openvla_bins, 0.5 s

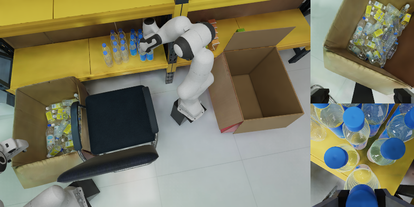R -44 -437 1408, -2 31 95, 74 -63 22, 30. L -781 293 1006, 0 36 93, 78 -58 22, 78. Camera 1734, 0 -34 -94

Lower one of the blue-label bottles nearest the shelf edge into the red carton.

132 156 110 127 131 132 0 128 128 128 128 128 128 255
